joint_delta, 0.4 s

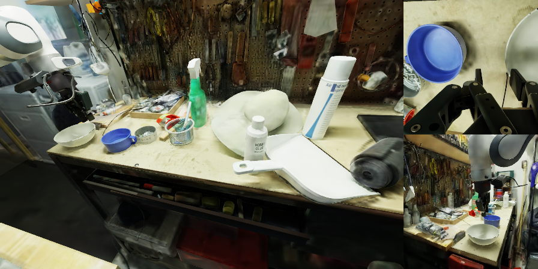R joints -5 -5 13 -138 -17 129 19, 465 15 109, -2 -23 -97, 3 97 -23, 39. Camera 66 -569 365, 79 27 -55, 28 -96 -8

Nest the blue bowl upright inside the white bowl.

R472462441459558545365499
